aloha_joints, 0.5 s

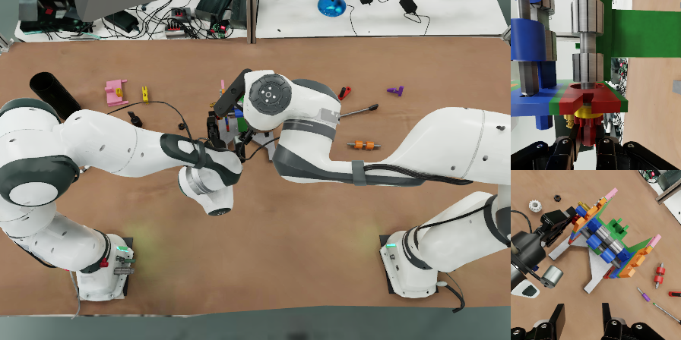R joints 37 -5 31 -109 -20 114 23, 282 -6 412, 40 6 -91, 73 -62 28, 44. L joints -28 14 -42 -141 104 95 -60, 419 144 235, 99 10 -12, -12 -2 -99, 17. Camera -177 3 1172, 39 0 -92, -1 -100 0
[-0.484, 0.243, -0.736, -2.458, 1.822, 1.662, -1.040, 0.20, 0.643, -0.093, 0.538, -1.900, -0.341, 1.994, 0.403, 0.52]

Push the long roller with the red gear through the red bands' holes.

[-0.492, 0.261, -0.735, -2.438, 1.823, 1.651, -1.030, 0.00, 0.643, -0.093, 0.538, -1.900, -0.341, 1.994, 0.403, 0.52]
